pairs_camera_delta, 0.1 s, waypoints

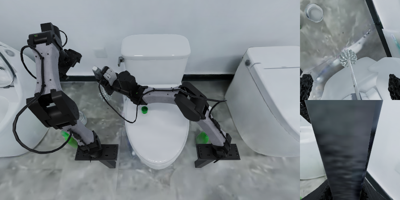R -255 -106 799, -89 -35 30, 45 -80 40, 26. L -379 -151 766, -11 19 98, 45 -86 21, 90. Camera 1228, 0 -52 -85

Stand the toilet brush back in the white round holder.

R: position x=-20 y=+19 z=+47 rotation rx=+8.7 ry=+2.0 rz=-2.0 grip=-26 | L: position x=+81 y=+34 z=-28 rotation rx=-2.9 ry=+6.0 rz=-4.2 grip=+1
